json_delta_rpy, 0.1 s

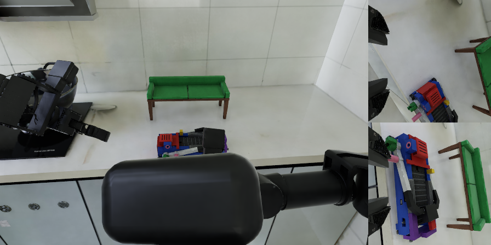R 467 -58 62, 89 6 -45, -1 -99 -15, 50. L 482 229 167, 56 -33 -76, -48 -87 2, 55. Camera -67 20 562, 83 -7 -55, -8 -100 0

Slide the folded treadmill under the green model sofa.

{"right": {"position": {"x": 0.5, "y": 0.2, "z": 0.0}, "rotation": {"roll": -1.0, "pitch": 0.1, "yaw": 0.0}, "grip": 0.61}, "left": {"position": {"x": -0.6, "y": 6.8, "z": 1.3}, "rotation": {"roll": 0.1, "pitch": 0.0, "yaw": -0.1}, "grip": 0.68}}
